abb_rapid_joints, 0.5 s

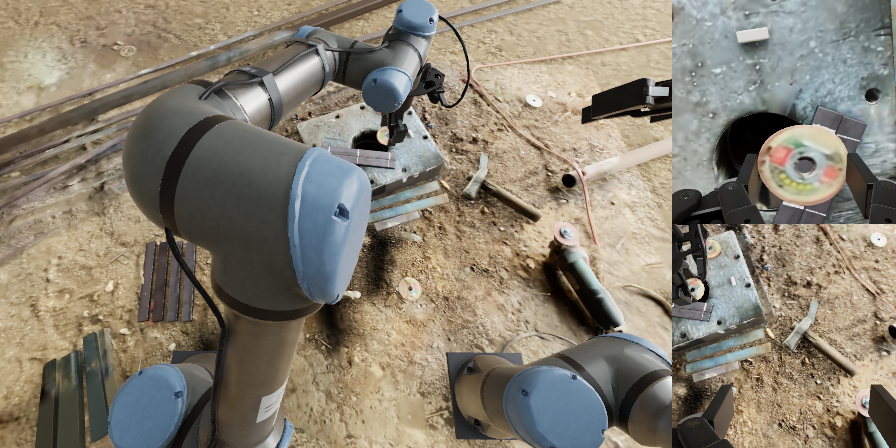R joints -72 -54 -113 -77 82 14, 375 -355 478, 46 1 -89, 3 -100 1, 88. L joints -114 -129 -75 -66 90 53, 611 -110 144, 0 0 -100, -98 -22 0, 61. Camera 76 25 813, 38 0 -92, 1 -100 0
T_ROB_R: MoveAbsJ [-71.7,-54.1,-112.7,-76.5,82.3,13.8], vmax, fine, tool0;
T_ROB_R: g_MoveTo 87.6;
T_ROB_L: MoveAbsJ [-113.6,-128.8,-75.0,-66.0,90.1,52.9], vmax, fine, tool0;
T_ROB_L: g_MoveTo 60.8;

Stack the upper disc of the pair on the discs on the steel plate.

T_ROB_L: MoveAbsJ [-110.1,-148.9,-41.7,-79.4,90.2,56.3], vmax, fine, tool0;
T_ROB_L: g_MoveTo 50.0;
